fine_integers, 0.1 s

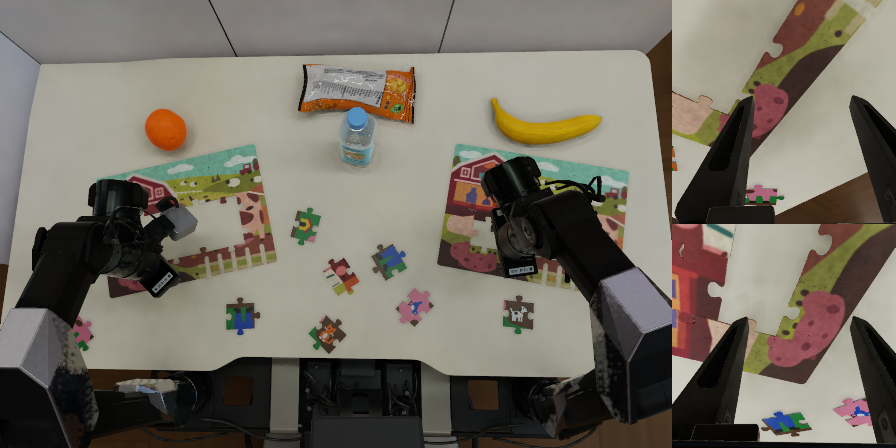R 261 -234 45, 1 -1 -100, -99 -15 -1, 62. L 223 329 66, 0 0 -100, -69 -72 1, 59. Camera 147 -2 849, 19 5 -98, 1 -100 -5
26100,-23377,4544,23783,-20512,160,6224,22340,32926,6551,29110,-11681,-46,5898

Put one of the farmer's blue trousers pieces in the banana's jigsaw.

25814,-19955,4534,24865,-19292,98,6232,22345,32917,6536,29105,-11673,-66,5874
